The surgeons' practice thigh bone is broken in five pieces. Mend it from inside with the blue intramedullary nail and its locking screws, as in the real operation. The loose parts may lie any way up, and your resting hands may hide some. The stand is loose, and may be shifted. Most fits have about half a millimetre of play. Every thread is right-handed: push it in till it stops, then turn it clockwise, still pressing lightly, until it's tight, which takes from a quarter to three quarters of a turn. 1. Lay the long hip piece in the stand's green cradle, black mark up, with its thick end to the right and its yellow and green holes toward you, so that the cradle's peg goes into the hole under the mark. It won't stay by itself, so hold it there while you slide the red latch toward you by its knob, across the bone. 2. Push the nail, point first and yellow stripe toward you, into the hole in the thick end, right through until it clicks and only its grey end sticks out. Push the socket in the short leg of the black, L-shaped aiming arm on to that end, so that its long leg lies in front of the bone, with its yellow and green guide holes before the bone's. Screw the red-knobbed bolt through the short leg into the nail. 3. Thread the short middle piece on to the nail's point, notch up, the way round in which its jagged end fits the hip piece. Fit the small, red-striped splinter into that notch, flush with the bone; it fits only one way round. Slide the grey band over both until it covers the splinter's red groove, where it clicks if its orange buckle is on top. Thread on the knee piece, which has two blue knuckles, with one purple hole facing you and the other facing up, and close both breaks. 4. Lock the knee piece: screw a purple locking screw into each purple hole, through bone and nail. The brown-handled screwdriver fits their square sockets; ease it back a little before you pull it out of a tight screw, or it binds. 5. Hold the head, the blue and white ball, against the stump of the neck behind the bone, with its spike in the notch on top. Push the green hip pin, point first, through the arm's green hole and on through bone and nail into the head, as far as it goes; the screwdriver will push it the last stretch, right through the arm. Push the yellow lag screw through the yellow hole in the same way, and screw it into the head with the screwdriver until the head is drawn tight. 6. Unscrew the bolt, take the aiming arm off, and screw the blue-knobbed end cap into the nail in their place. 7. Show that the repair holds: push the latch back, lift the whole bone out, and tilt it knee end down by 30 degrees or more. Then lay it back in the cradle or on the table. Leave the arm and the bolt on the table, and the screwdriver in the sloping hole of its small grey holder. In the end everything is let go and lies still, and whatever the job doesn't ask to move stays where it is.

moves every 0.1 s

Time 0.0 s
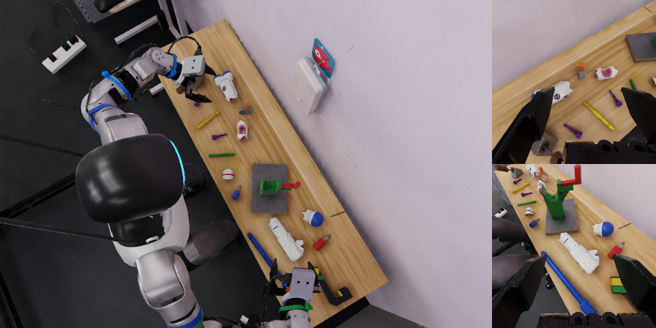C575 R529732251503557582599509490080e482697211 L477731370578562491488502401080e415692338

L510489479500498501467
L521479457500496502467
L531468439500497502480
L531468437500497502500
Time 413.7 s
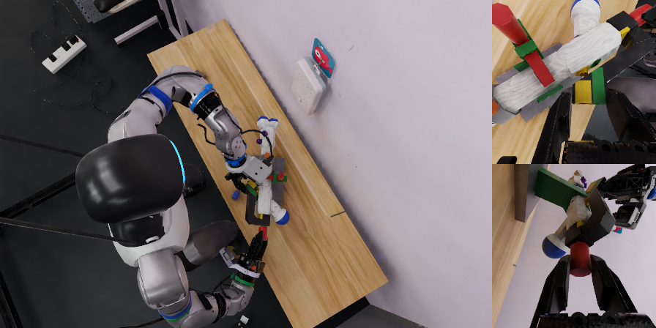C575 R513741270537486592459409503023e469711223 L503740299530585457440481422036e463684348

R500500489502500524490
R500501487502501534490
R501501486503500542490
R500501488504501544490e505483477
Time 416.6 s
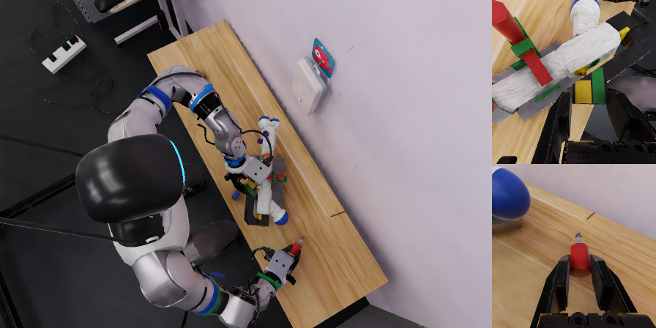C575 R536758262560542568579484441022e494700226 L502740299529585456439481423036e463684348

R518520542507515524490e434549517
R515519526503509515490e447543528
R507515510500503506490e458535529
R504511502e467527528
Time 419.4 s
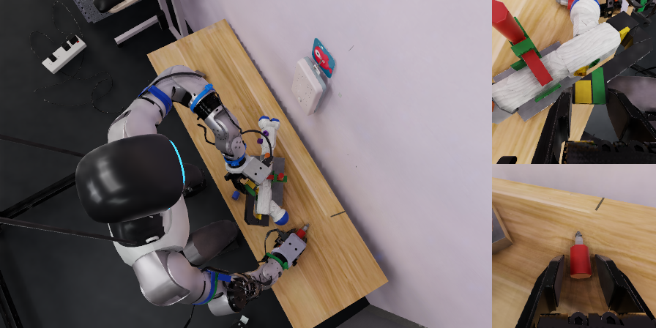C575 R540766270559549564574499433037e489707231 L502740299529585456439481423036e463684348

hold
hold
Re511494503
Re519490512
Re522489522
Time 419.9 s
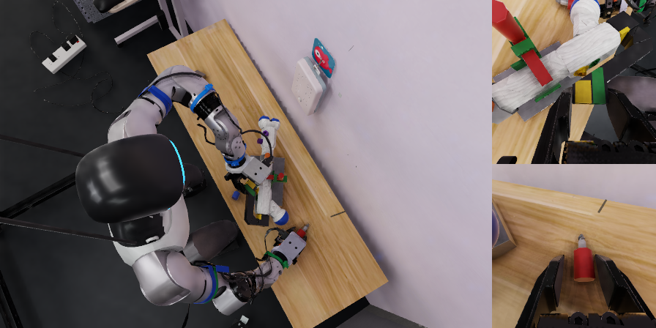C575 R540766271558548565574500433037e491705233 L502740299529585456439481423036e463684348

R501501496
R503499495
R507495498500501497500
R506494501500500497500
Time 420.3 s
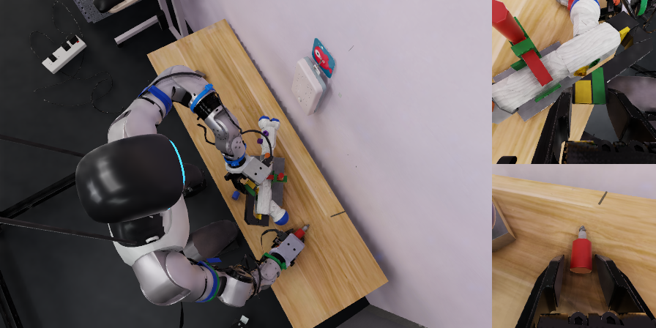C575 R539767270558550564574501432037e494704236 L502740299529585456439481423036e463684348

R505494502
R503496502
R502499499
R501500498
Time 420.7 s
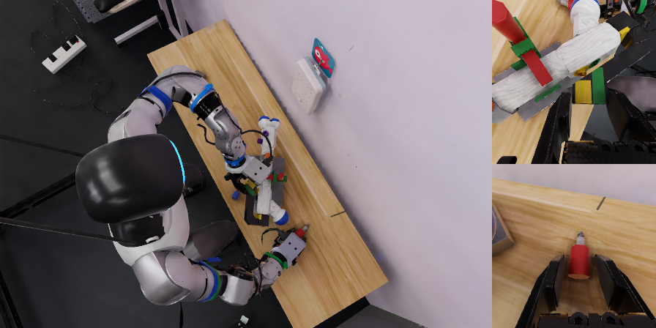C575 R540766270559549564574500432037e495704237 L502740299529585456439481423036e463684348

hold
hold
hold
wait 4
Re494503489
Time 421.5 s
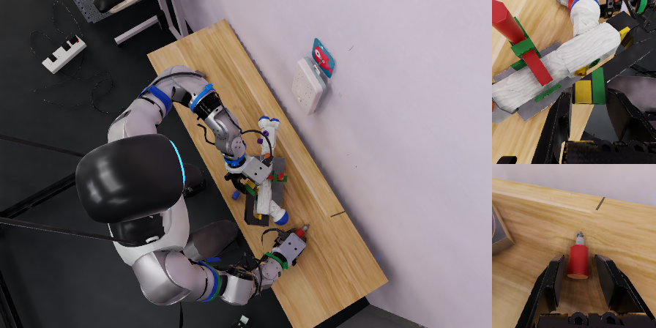C575 R540766270559549564574500432037e494704236 L502740299529585456439481423036e463684348

Re485507482
Re477512481
R504498500
R505498498
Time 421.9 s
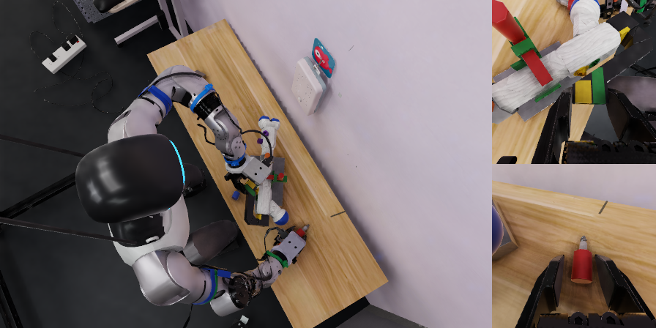C575 R540765272559547566575500433037e490706232 L502740299529585456439481423036e463684348

R501502495
R499505494
R497504496
R498503497
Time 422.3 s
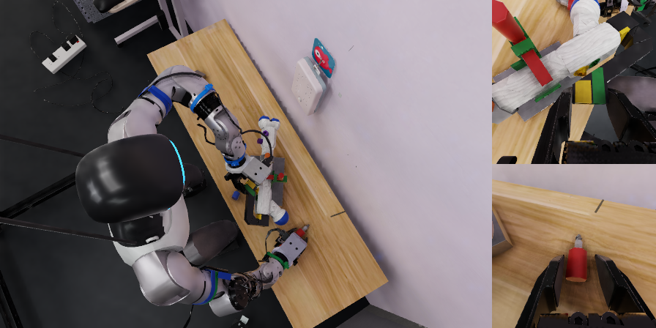C575 R541765270559549564574499433037e489706231 L502740299529585456439481423036e463684348

R498502499
hold
hold
hold
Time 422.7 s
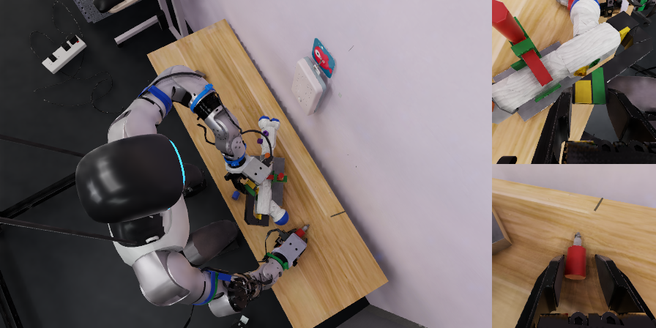C575 R541766270560549564574499432037e489706230 L502740299529585456439481423036e463684348

R493496494
R488491487
R485490483502498499500
R488494495503498500500
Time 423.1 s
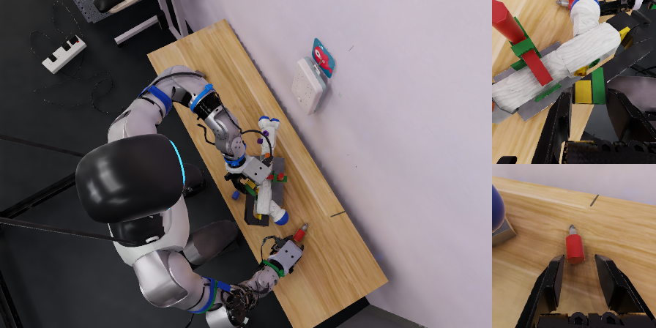C575 R537764265559549564574499432037e488704224 L502740299529585456439481423036e463684348

R495496499e507495499
R500497501e509495502
R501498498
R502499497
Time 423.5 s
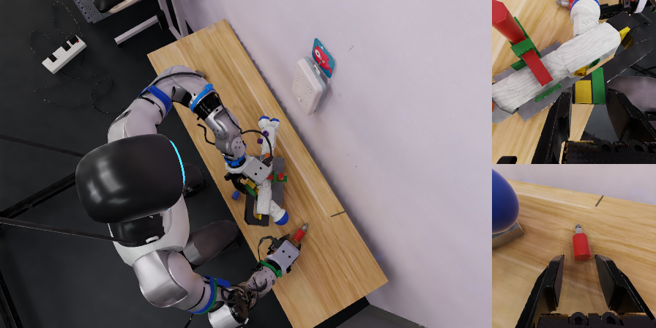C575 R536764266558548566575500434037e490703224 L502740299529585456439481423036e463684348

R503498497
R502498498
R502498499
hold
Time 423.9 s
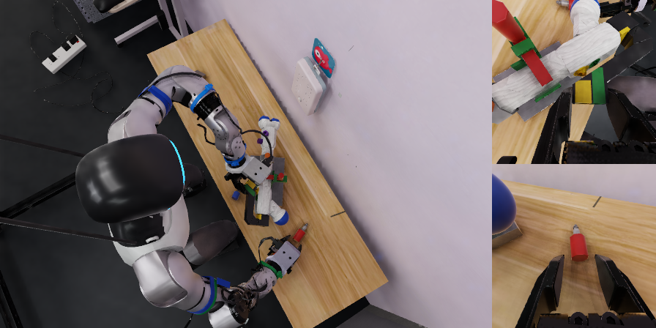C575 R536763265559548565574500433037e490703224 L502740299529585456439481423036e463684348

hold
hold
hold
L499500496
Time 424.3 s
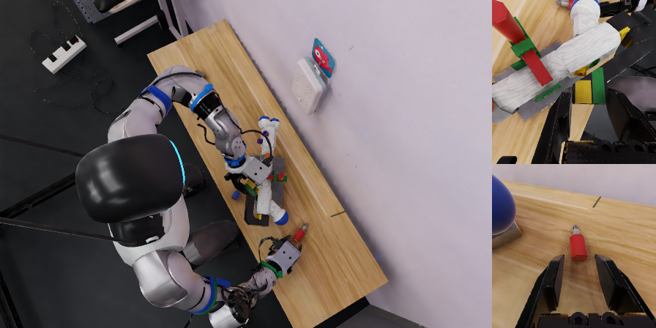C575 R536763265559548565574500433037e490703224 L502740299529585456439481423036e464684348

L499500491
L498500486
L497499484
L486476495491492495490
